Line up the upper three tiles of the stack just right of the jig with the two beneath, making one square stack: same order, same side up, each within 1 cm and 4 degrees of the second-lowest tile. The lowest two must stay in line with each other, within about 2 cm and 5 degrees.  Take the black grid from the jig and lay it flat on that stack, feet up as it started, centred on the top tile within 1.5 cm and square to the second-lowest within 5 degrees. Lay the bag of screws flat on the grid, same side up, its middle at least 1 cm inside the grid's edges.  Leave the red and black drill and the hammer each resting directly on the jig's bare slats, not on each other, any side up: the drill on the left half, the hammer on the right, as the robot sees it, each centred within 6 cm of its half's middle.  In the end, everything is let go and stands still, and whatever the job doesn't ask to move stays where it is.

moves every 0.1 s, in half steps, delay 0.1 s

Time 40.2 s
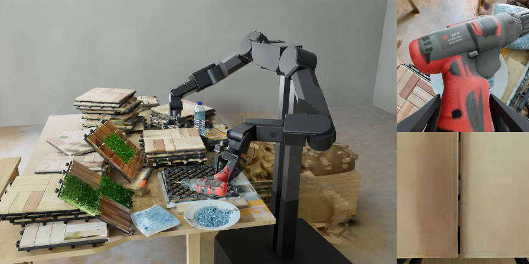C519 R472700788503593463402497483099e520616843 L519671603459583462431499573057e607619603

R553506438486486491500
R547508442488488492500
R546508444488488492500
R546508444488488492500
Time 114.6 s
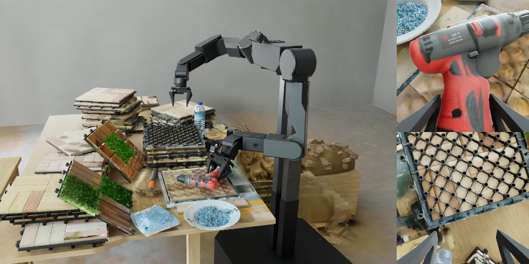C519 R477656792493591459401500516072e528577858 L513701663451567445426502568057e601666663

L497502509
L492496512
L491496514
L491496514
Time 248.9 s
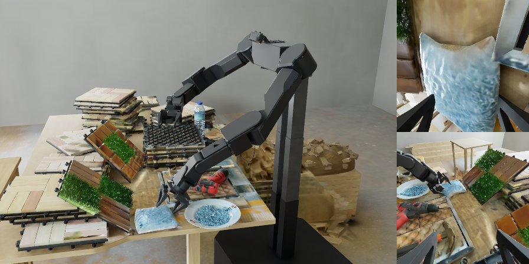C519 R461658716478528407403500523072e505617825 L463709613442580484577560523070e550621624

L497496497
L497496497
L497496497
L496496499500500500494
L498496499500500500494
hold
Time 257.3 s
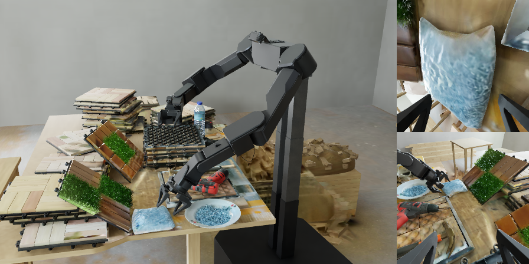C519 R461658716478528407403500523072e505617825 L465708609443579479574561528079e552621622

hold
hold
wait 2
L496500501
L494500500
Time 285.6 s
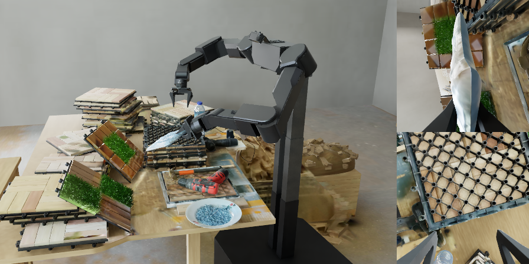C519 R478657791494591458401501515072e528579858 L475658687422551536547586481017e560613612

R492494506 L495504577505522504490
R492494506 L496506581505522504490
R492494506 L497506583503526503490
R492494506 L496506575504522501490
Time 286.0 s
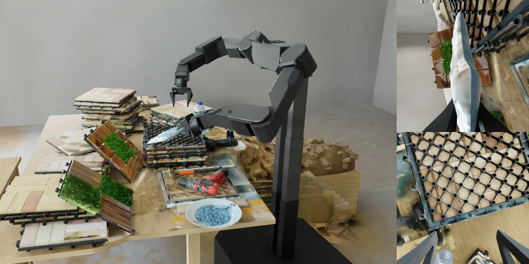C519 R477656791494591458401501515072e529579858 L475658699427547549541588476017e555614616

R496498505 L496504581503522503490
R498498506 L497504585504524506490
L497506577505522504490
L502506583504524501490
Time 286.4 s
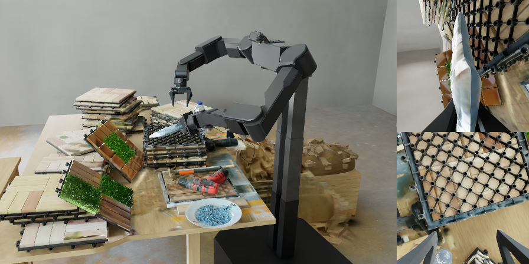C519 R477656792494591458401500516072e529578859 L474658711434544560534590471016e549615621

L499508586503526503490
L497504577503520503490
L500502582506520502490
L502504589505526504490
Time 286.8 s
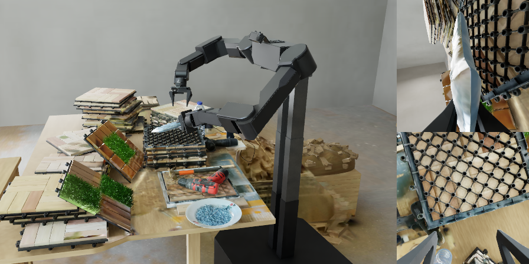C519 R477656792493591458401500516072e529578859 L475658723443542570527591468016e543615627

L499508580503522503490
L501524559504514501490
L500542538502508501490
L501554523
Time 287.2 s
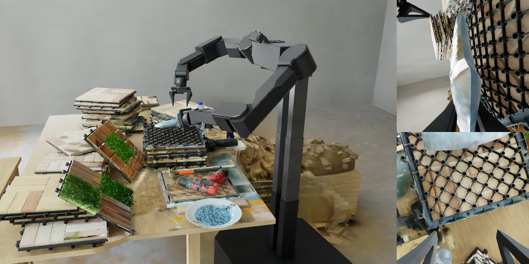C519 R477656792493591458401500516072e529578859 L474658733451539578519592466016e538616633

L509556524502500494490
L516550528504502495490
L518544535506504496490
L516530535504504495490
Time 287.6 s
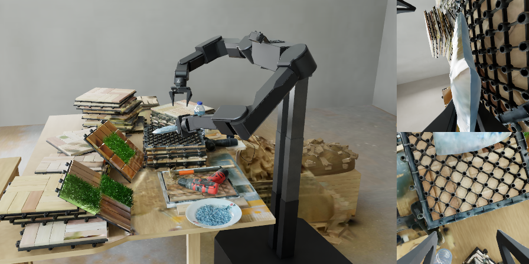C519 R477656792493591458401500516072e529578859 L473666731450540577519592465016e538619635

L514530534504504495534e492514525
L514528534506504496534
L515534530502504494527
L516546522499502491507
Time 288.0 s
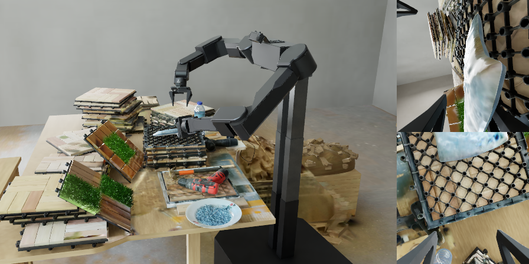C519 R477656792493591458401500516072e529578859 L473666733450537579517593468046e538620637

L515552518499500491500
L519554519499500491500
L521554520499502491500
L520550522499502491500
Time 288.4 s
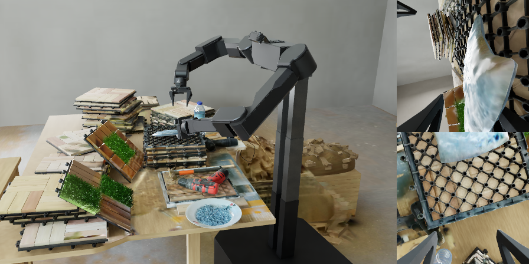C519 R477656792493591458401500516072e529578859 L472667733450536579517593468051e538620637

L520548522499502491500
L521544524499502491500
L521544524499502491500
L523544525499502491500
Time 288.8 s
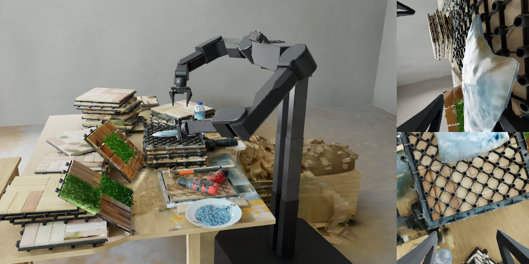C519 R477656792493591458401500516072e529578859 L472668733450536579517593468051e538621637

L521544524499502491500
L521534520499502491500
L516520514
L509506510
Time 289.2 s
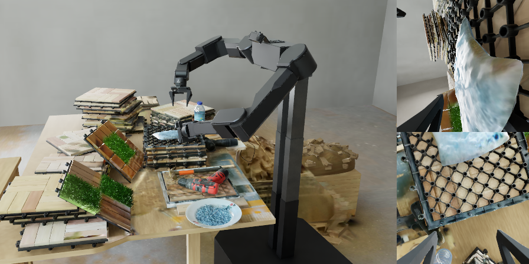C519 R477656792493591458401500516072e529578859 L474673735452539579520592467051e538622639

L505502504
L505502504
L505502504
L504502501
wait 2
L510500489
L516500476
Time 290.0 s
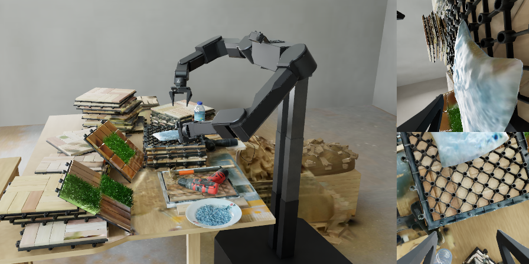C519 R477656792493591458401500516072e529578859 L474673735452539579520592467051e538623639

L523500463
L522500453
L513504456
L510502463
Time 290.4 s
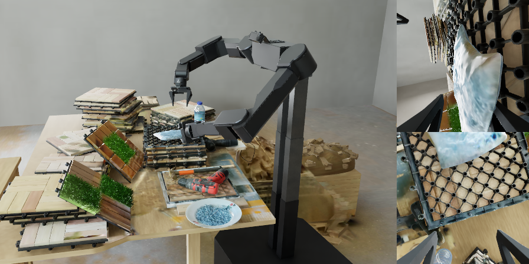C519 R477656792493591458401500516072e529578859 L478673733453538579520592467051e540623636

L511500468
L513502462
L508504465
L506502468
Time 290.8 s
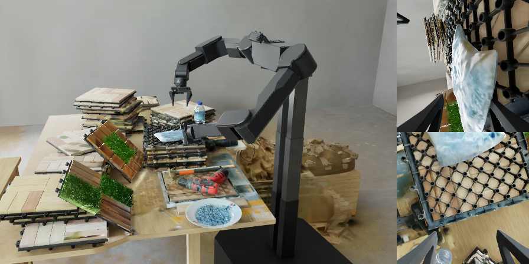C519 R477656792493591458401500516072e529578859 L480673730453538579521592468051e542622633

L506500470
L508500469
L509502467
L506502470
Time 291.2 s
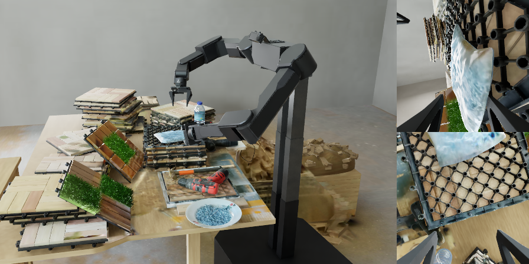C519 R477656792493591458401500516072e529578859 L481673727453538579521592468051e543622631

L502502475
L501502479
L500500481
L500502481
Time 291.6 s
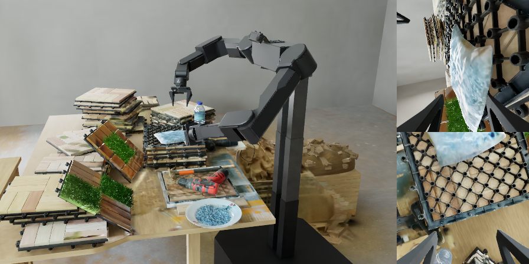C519 R477656792493591458401500516072e529578859 L482673726453538580521593468051e544622630

L498506482
L496508482
L496504488
L496502492
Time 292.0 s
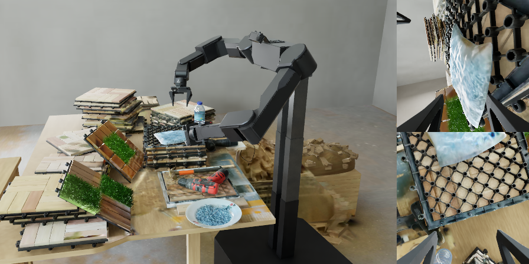C519 R477656792493591458401500516072e529578859 L482673725453538579520592468051e545621629

L496502494
L495502496
L497502497
hold
L508496484
L517492470
L525478458498500499500
L532462462496502499500
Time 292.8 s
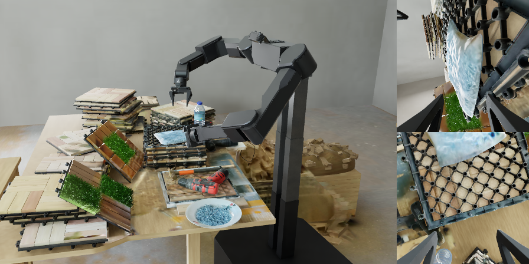C519 R477656792493591458401500516072e529578859 L484673719452540578521592467051e548620625

L533438465496502499500
L533422465497502497500
L535422465495504496500
L535422465494504498500
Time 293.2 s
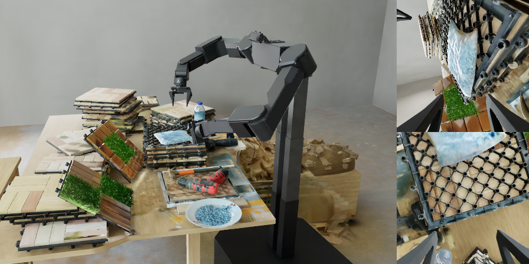C519 R477656792493591458401500516072e529578859 L490665709453546576525589461051e553612616

L529432472496504499500
L526442479499502497500
L516466495
L509480505
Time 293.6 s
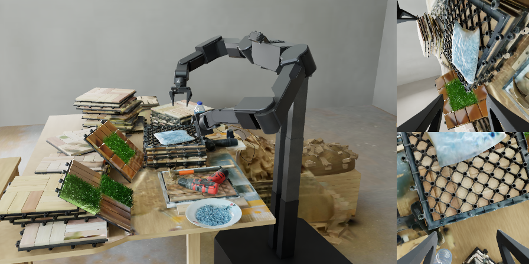C519 R477656792493591458401500516072e529578859 L494655702454550574526587458051e558602609

L505492510
L504492508
L503492509
L504492508
L504492508
L503496505
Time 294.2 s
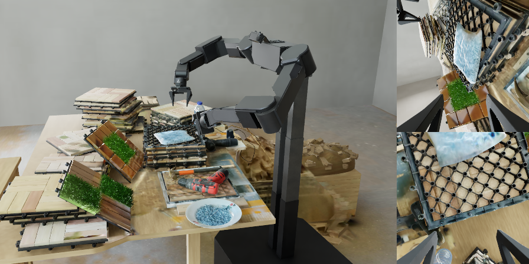C519 R477656792493591458401500516072e529578859 L495654702455549574526587458051e559602608

L501498504
hold
hold
hold
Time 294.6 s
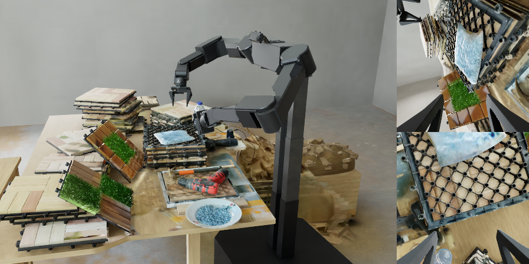C519 R477656792493591458401500516072e529578859 L495653703455549574526587458051e558601608

hold
hold
hold
hold
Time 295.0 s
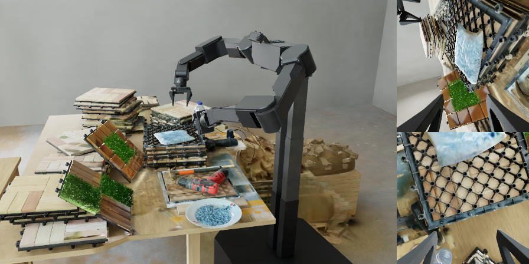C519 R477656792493591458401500516072e529578859 L495653703455549574526587458051e558601608

hold
hold
hold
hold
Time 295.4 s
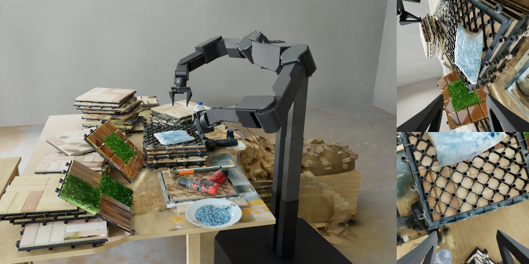C519 R477656792493591458401500516072e529578859 L495653703455549574526587458050e558601608

done
